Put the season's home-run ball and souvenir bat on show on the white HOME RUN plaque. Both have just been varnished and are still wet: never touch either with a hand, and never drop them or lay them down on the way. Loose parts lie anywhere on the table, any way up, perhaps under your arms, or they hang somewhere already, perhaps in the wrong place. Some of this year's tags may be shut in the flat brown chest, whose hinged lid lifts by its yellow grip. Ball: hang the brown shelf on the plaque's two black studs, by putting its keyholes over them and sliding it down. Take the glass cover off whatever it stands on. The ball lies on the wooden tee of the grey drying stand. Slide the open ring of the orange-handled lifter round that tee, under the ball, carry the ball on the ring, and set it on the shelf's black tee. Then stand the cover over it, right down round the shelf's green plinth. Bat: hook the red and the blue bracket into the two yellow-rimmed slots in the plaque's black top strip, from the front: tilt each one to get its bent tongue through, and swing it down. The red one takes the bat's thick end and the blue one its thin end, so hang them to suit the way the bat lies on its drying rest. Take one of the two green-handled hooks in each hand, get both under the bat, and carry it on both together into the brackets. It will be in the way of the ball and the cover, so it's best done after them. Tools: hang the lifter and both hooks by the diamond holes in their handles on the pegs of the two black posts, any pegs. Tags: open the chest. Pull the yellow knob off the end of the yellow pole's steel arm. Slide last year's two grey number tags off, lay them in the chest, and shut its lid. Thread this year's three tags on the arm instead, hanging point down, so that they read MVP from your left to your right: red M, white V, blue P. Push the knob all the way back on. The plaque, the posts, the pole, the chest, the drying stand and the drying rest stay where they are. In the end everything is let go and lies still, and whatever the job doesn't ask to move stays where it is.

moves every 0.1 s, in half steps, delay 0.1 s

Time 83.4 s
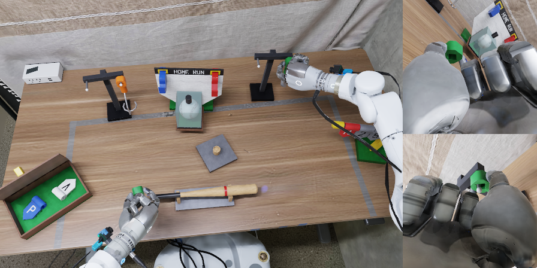C562 R576699429497522598600500503027e618659294 L455719321464521591593498537027e421673178

R500496502
hold
hold
hold
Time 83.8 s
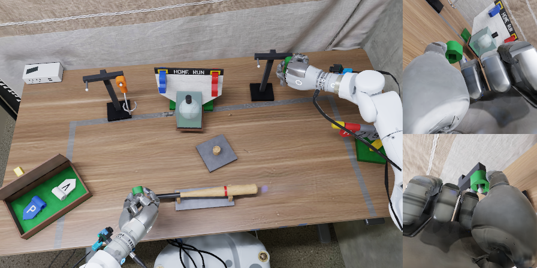C562 R576699429497522598600501503027e618658294 L455719321464521591593498537027e421673178

hold
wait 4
R500498500500502502490
hold
hold
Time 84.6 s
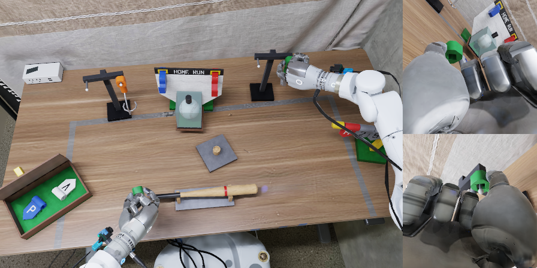C562 R576698429497522598600501502027e618658294 L455719321464521591593498537027e421673178

R500500488
R499500478
R500502472
R498502471
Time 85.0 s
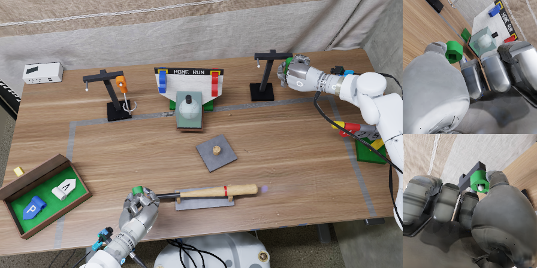C562 R576698426498522598600502502027e621659291 L455719321464521591593498537027e421673178

R500502472
R500500474
R499502480
R498500484e516492488
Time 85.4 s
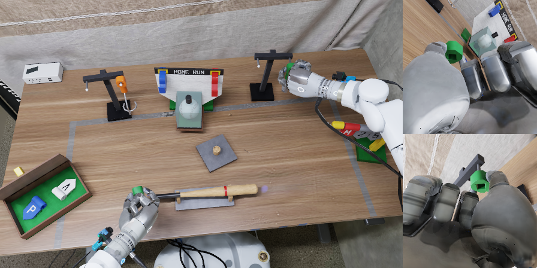C562 R576699421497522598600501502027e625659287 L455719321464521591593498537027e421673178

R500500486e516490488
R500502484
R496502483
R496502483
